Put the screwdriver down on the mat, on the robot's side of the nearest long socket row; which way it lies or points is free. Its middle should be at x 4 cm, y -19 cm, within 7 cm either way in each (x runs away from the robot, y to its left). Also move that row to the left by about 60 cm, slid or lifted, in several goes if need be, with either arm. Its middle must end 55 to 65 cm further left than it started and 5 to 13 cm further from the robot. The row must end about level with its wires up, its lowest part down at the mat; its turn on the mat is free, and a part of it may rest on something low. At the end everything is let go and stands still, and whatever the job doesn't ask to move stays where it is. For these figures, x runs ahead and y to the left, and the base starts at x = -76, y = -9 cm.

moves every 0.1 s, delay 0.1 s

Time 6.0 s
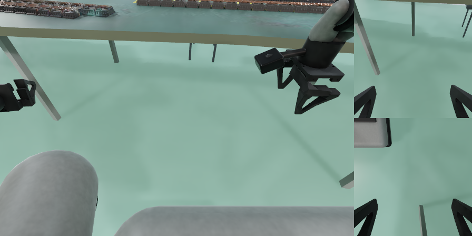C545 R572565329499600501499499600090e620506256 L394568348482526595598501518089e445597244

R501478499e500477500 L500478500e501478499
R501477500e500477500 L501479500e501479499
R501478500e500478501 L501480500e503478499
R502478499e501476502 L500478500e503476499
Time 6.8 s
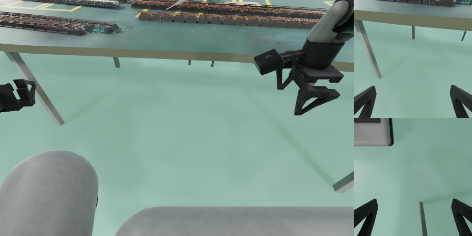C545 R572564329500600502498498600090e620505256 L394568348483526595598501518089e445596244

R501479499e501476502 L500478500e503476499
R501478499e500476501 L500478500e502476499
R501477500e500477500 L500478500e502478499
R501478500e500478500 L501480500e502479500
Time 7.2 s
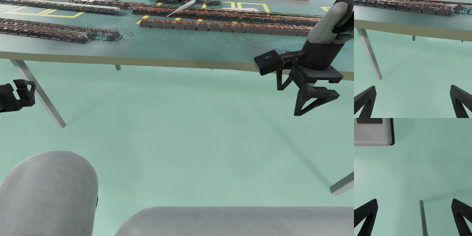C545 R572564329500600501499499600090e620505256 L394568348482526595598501518089e445596244

R501478500e501478501 L501480500e503478499
R501479499e501476502 L501477500e503475499
R501479498e500476501 L500477500e502476499
R501478499e500477500 L500478500e501477499
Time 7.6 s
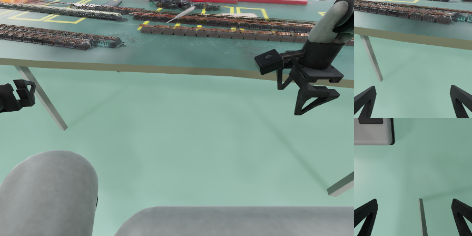C545 R572565329500600501499499600090e620506256 L394568348482526595598501518089e445597244

R501478500e501478501 L502479501e503478499
R501478500e501476502 L500478500e503476499
R500478499e500476501 L500477500e502476499
R500477499e500477500 L501478500e501478499
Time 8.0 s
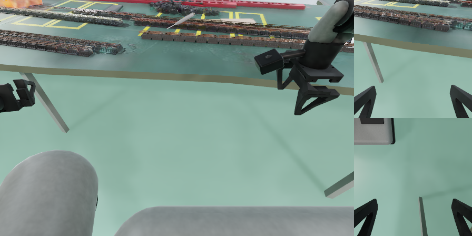C545 R572565329500600501499499600090e620506256 L394568348482526595598501518089e445597244

R501478500e501478501 L501480500e503478499
R501479499e501476502 L500478500e504476499
R500479498e501476501 L500477500e502476499
R501477500e500477501 L501478500e501477499
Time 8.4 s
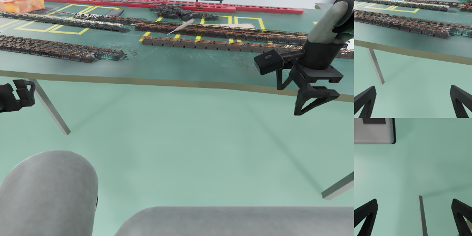C545 R572565329500600501499499600090e620506256 L394568348482526595598501518089e445597244

R502478500e501478501 L502479500e502478498
R501479499e501476501 L500478500e503476499
R500479497e500476501 L500478500e502476499
R501478499e500477500 L500479500e502478499
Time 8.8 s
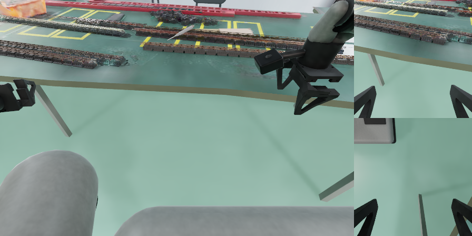C545 R572565329499600501499499600090e620506256 L394568348482526595598501518089e445597244

R501478499e500477500 L501479500e502478499
R501478500e501478501 L501480500e503478499
R501479499e501476502 L500478500e503475499
R501485498e500482501 L500483500e502482499
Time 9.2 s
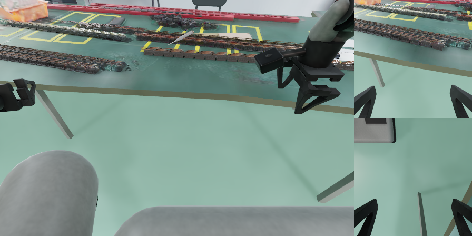C545 R572565329499600501499499600090e620507256 L394568348482526595598501519089e445598244

R500491499e500490500 L500491500e501490499
R500497499e500496501 L501498500e501497499
Re500498500 Le502499499
Re500498500 Le502499499
